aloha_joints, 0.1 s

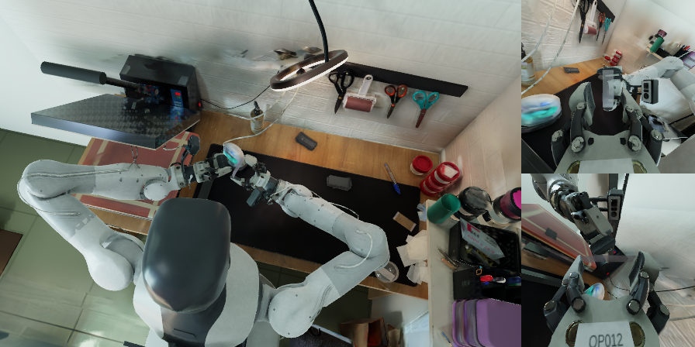R joints 12 -47 -41 -105 -40 20 -52, 402 25 234, 13 92 37, 63 -36 68, 84. L joints 133 36 -111 -132 -25 -17 36, 393 57 255, 51 -86 2, -77 -44 46, 47. Camera -55 -176 1234, 41 11 -91, 25 -97 0
[2.320, 0.622, -1.942, -2.298, -0.440, -0.300, 0.634, 0.38, 0.210, -0.827, -0.721, -1.840, -0.690, 0.341, -0.913, 0.67]

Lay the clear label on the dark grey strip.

[2.397, 0.684, -1.995, -2.281, -0.451, -0.269, 0.686, 0.37, 0.210, -0.826, -0.721, -1.840, -0.691, 0.341, -0.913, 0.62]
